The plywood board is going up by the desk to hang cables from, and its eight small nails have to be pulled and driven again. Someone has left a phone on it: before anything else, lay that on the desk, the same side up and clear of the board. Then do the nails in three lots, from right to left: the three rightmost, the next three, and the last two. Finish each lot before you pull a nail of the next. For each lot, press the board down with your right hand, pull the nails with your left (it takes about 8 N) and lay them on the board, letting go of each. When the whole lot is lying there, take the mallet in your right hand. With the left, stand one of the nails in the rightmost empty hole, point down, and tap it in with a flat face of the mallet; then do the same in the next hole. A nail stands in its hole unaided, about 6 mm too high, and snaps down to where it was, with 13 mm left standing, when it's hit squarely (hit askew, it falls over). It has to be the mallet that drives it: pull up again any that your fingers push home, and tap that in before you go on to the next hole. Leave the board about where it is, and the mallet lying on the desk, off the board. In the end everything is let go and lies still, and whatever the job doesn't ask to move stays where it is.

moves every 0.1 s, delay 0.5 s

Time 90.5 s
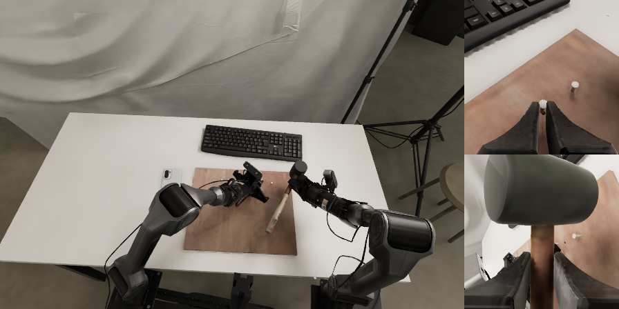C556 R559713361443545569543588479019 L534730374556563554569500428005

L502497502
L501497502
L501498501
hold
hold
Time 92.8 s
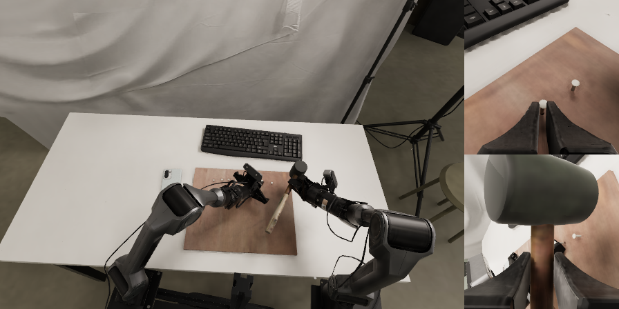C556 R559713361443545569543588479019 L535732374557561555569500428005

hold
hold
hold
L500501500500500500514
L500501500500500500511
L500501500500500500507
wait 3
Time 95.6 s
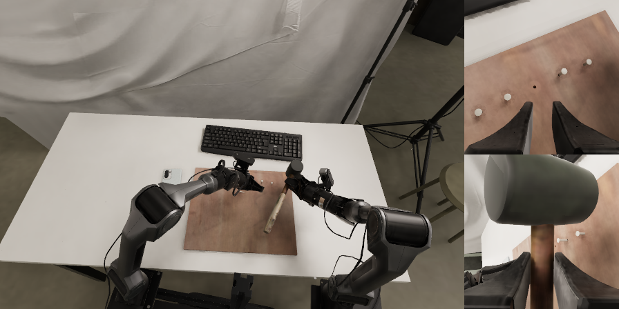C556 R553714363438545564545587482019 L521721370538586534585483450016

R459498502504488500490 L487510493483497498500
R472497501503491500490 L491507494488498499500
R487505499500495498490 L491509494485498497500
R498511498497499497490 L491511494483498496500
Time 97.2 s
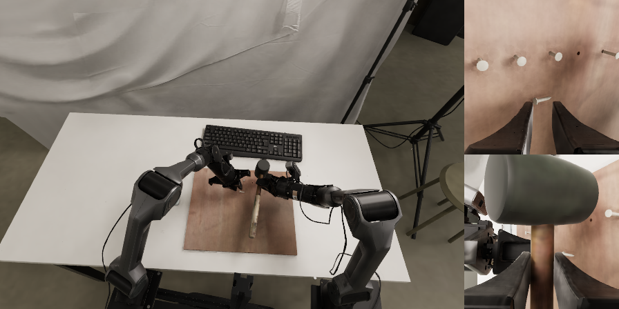C556 R531720364425547547550586494019 L511730369546588490588455517016

L498503495474458503500
L500505496485478502500
L501508496494493501500
L503508495497498500500
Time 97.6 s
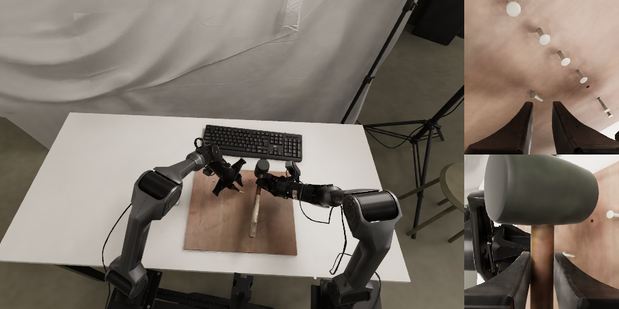C556 R530719364425547547550586494019 L509731368548587491552480583016

L504508496
L502506496
L501505495
L500503495
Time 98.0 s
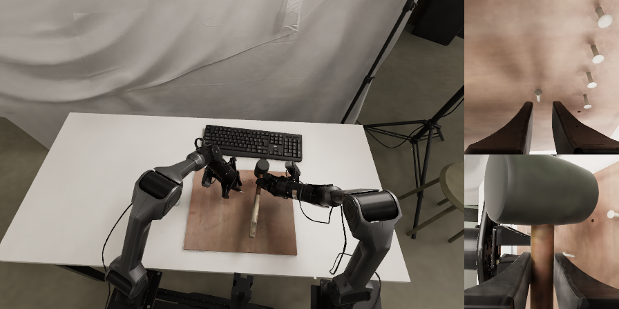C556 R530719364425547547550586494019 L508732367548587491518500598016

L499503496
L499503495
L499503495
L499502496
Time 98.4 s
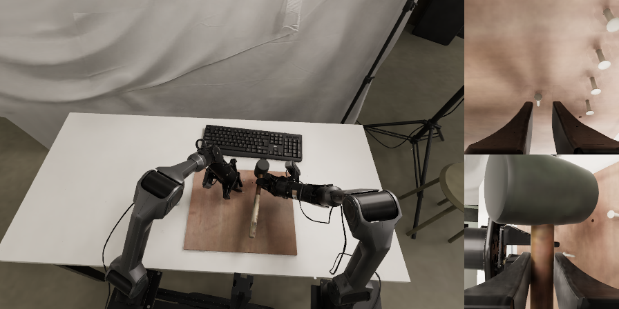C556 R530719364425547547550586494019 L509734367549587491517501599016

L499502496
L499502497
L499502498
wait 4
R505514495496501497490 L502502499
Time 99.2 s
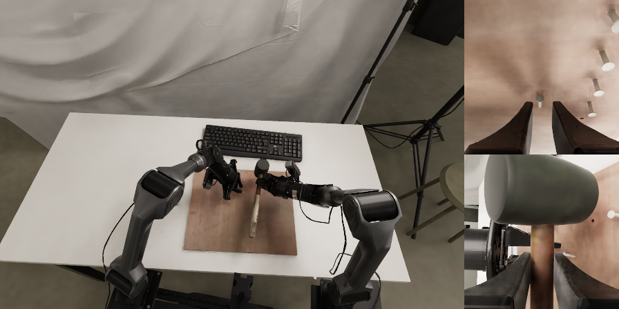C556 R530719364425547547550586494019 L509734366549587491517501599016

R509528490492502494490 L505505499499499500500
R508528489492502494490 L505504499
R510536483489502493490 L505504500500498500500
R512542479487502492490 L506503502501497500500
R512541479487501492490 L506504502501497500500
R513543476486501491490 L504503502
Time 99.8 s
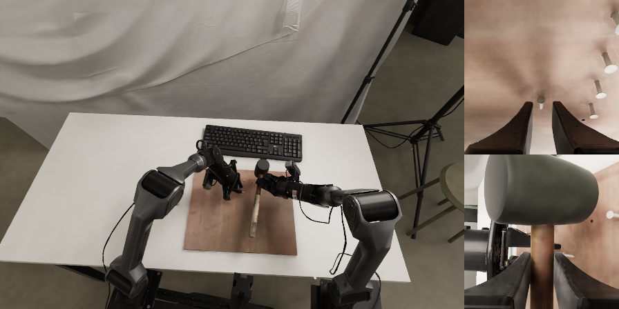C556 R531720364426549547552585493019 L510735366548587490517502599016

R518554470482502488490 L501502502
R520558467480503487490
R519554468481503489490
R518549470482503489490
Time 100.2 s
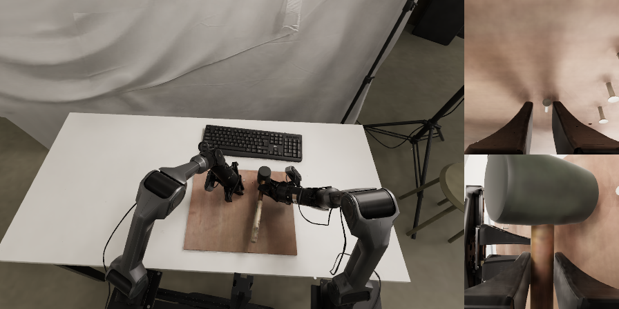C556 R533727361430555545556582487019 L511737365548587490516503599016

R513536478487502493490
R508523486491502496490
R506519489492502497490
R503510492495501499490
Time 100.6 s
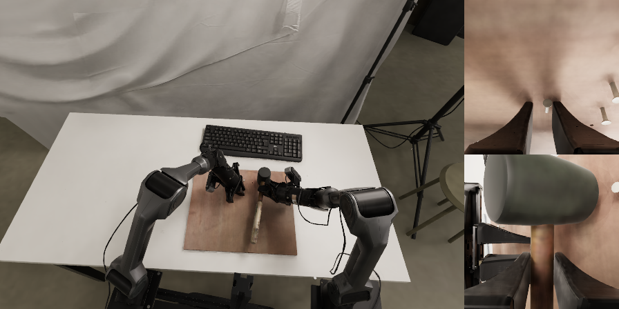C556 R533728361430556544557581487019 L512737364548587490516503599016

R501501497498501501490
R498495500500501502490
R497493500501500503490
R496489502503499503490
R495486503504499504490
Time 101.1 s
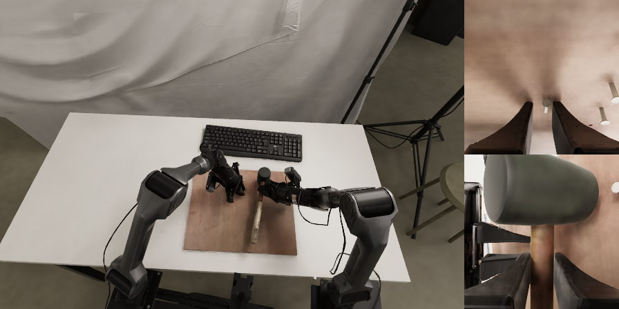C556 R533728361430556544557581487019 L512737365548587490515503599016

R494484504505499504490
R495485504504499504490
R495487504504499504490
R496489504504499504490
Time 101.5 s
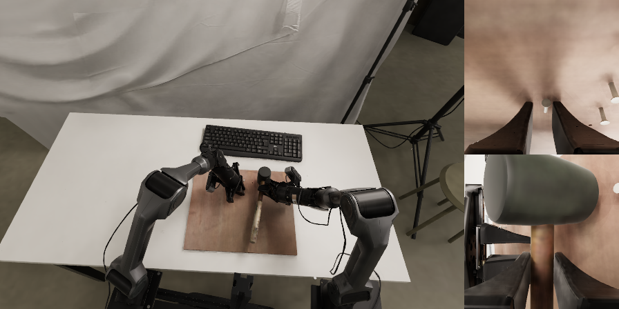C556 R533727361430555544556582486019 L512737365548587490515503599016

R496489503504499503490
R496489504504499503490
R497490503503499503490
R497492502502500503490
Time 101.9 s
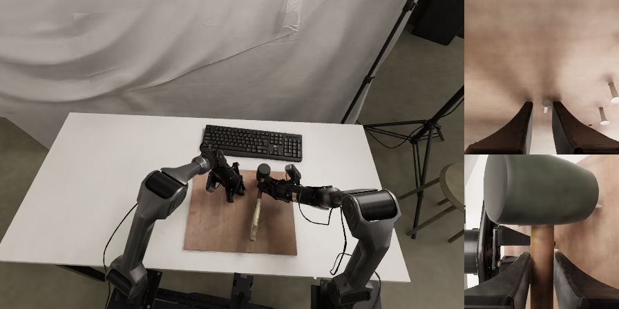C556 R532723363428552546554584490019 L512737365548587490515503599016

R498495501
R498496501
R499497501
R498497500
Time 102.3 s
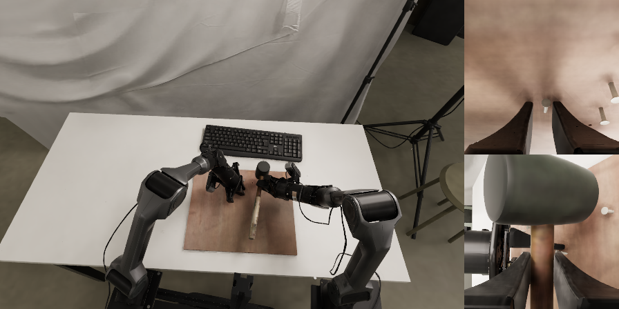C556 R531721364426549547552585493019 L512737365548587490515503599016

R499498500
hold
hold
hold
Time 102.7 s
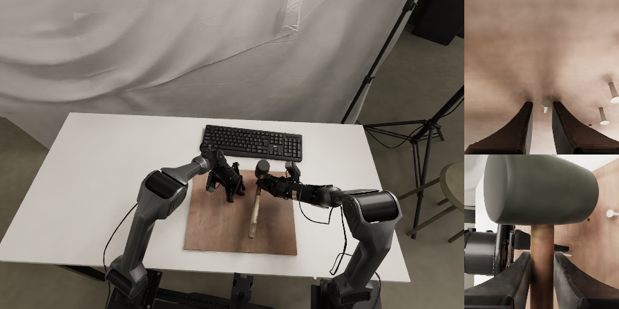C556 R531720364426548547551586493019 L512737365548587490515503599016

hold
hold
R511491499501504500490 L500500501
R522481499503509501490 L499500502500500501500
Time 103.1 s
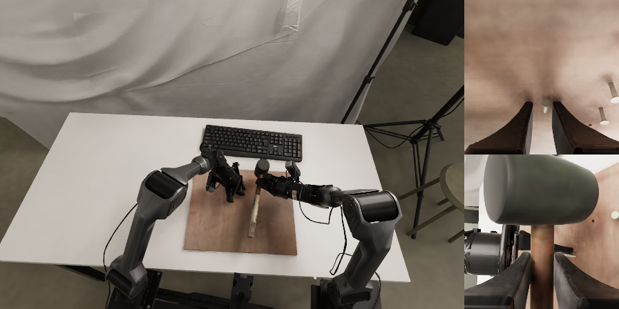C556 R530719364425547548550586494019 L512737365548587490515503599016

R534482498501514502490 L499500502500500501484
R542489499499517502490 L499500502501500501484
R544498496496518501490 L500489500500501501495
R543502494495518501490 L499478499500501501495
R529503495496513500490 L500479499511522500495
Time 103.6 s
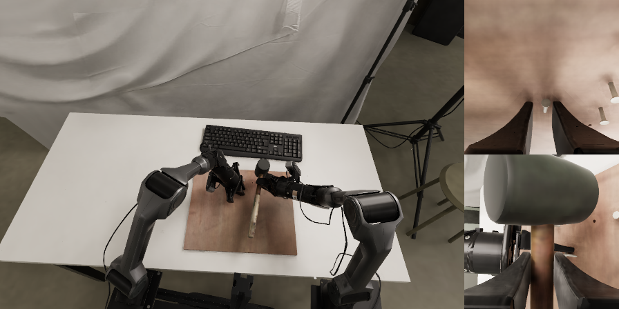C556 R532716364426545550550587495019 L512737365548587490515503599016

R516504498497507500490 L501481499522543498495
R507504499498503499490 L502485499530559496495
R505504499 L502487498533565496495
R505504499 L502487498534566496495
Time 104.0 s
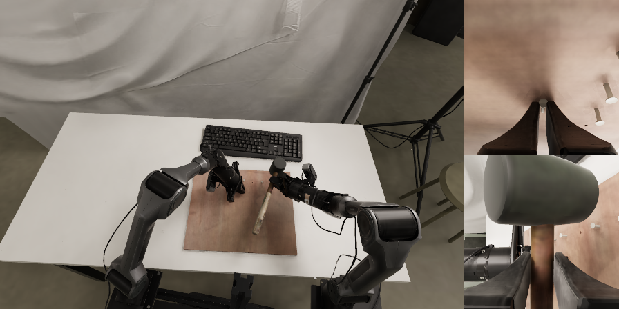C556 R545712362436544563545588485019 L511737366547588492513502599005

R505504499 L502488498534566496495
R504503499 L502488498534567496495
R502502500 L502488498534567496495
L502484499530547501495
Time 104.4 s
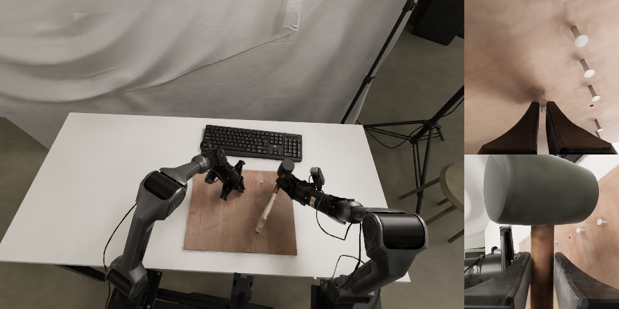C556 R548712361439544566544588481019 L512734367546588491559476577005

L502480500526527505495
L502478503524511507495
L504479505523507507495
L505481507523505506495
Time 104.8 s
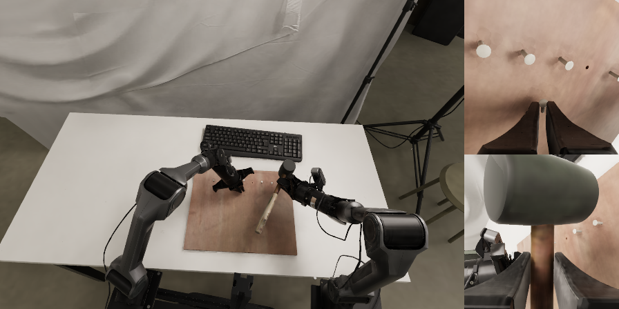C556 R549713361440546566544587480019 L515733368545589491589456506005

L506482508523505505495
L507483510524506503495
L509483511524506502495
L510484513524507501495
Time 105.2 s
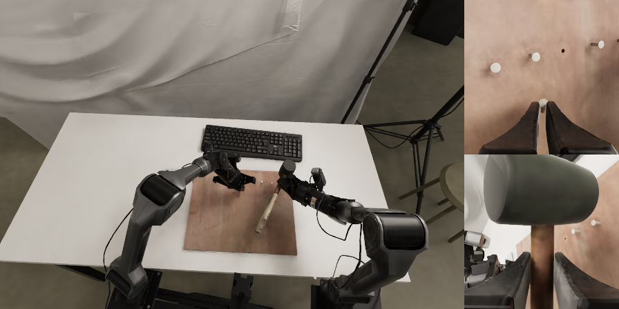C556 R549713361440546566544587479019 L516729368539592505589464473005

L511485514524508500495
L513487515523509498495
L514488515523510497495
L514491515522511496495
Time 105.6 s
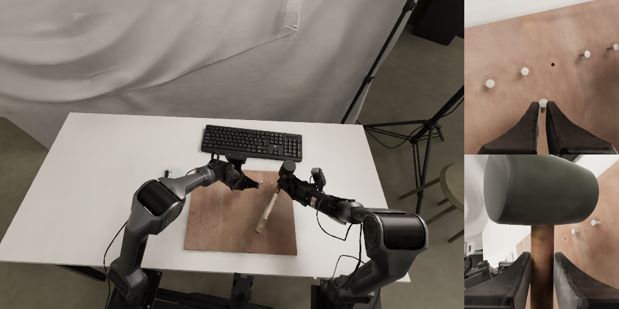C556 R549713361440546566544587479019 L518726369535590526589477460005

L514496514522511496495
L512502512521512496495
L510504510519511497495
L508503507515509499495
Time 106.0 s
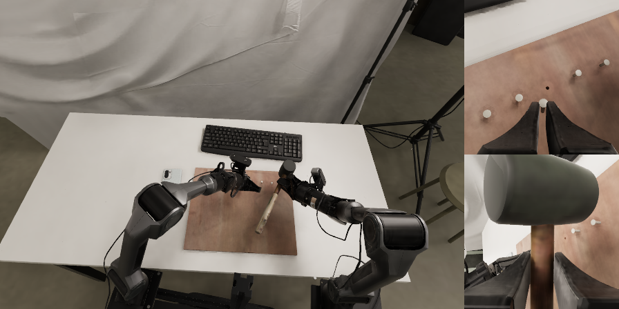C556 R549713361440546566544587479019 L521724373540580544584487448005

L505501503509506500495
L502501499505503500495
L500502497
L499504497
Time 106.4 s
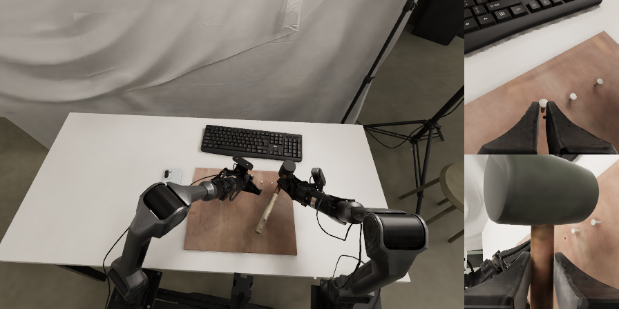C556 R549713361440546566544587479019 L525725376550567555577495436005

L499505496
L499503498
hold
L501497501
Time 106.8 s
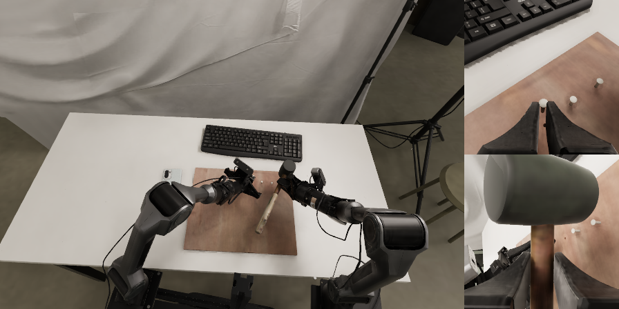C556 R549713361440546566544587479019 L526727376553562557573499432005

L501497501
L501497501
L501497501
L501497501
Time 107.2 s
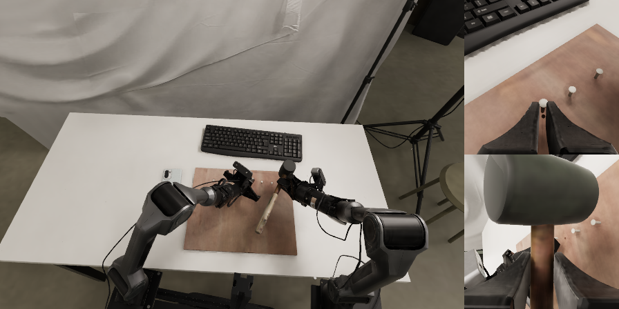C556 R549713361440546566544587479019 L525729374554562557573500432005

L501497501
L501497501
L501497501
L501497501
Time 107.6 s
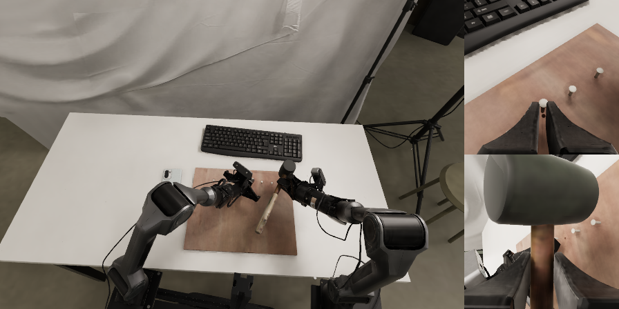C556 R549713361440546566544587479019 L525729374553562557573500432005

L501498500
L501498500
L500498501
L500498501
L500498501
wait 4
L499502498
L498505496
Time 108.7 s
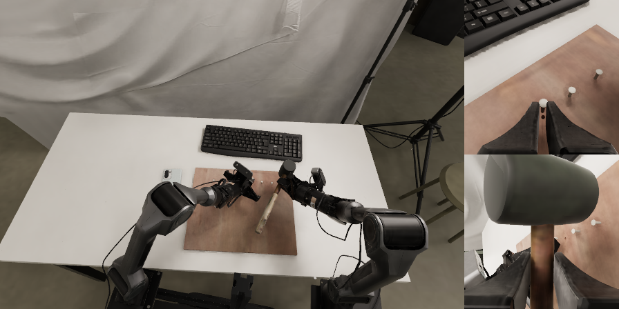C556 R549713361440546566544587480019 L526729375554562558573500432005

L496507495
L497507496
L497508498
L499508499
L499509499
L499510499
L499510500
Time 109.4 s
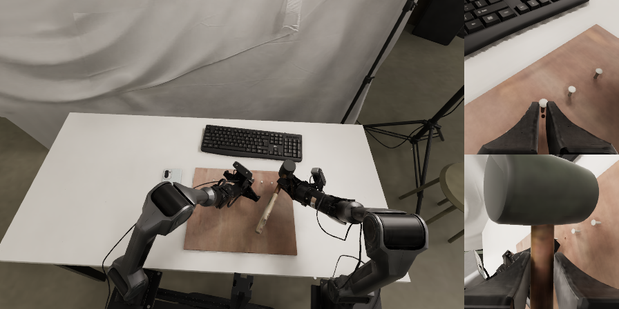C556 R549713361440546566544587480019 L525729374554562558573500432005

L500510500
L501509501
L501508501
L501508501
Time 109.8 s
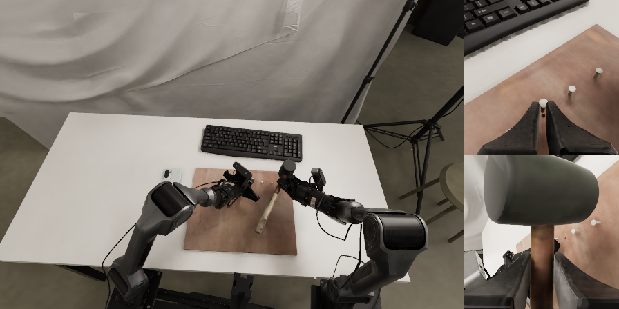C556 R549713361440546566544587480019 L525729374554562558573500432005

L501508501
L501508500
L501507500
L500508500
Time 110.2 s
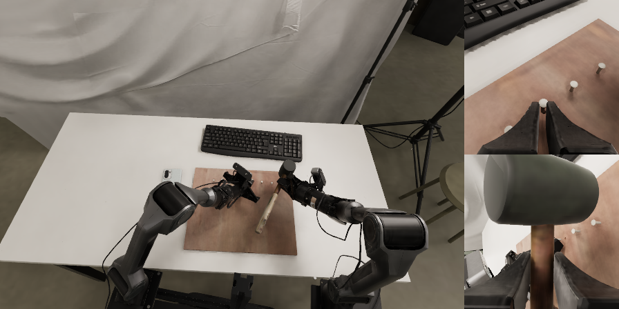C556 R549713361440546566544587480019 L525731374553562557573500432005

L499509500
L499510500
L499510500
L499509500
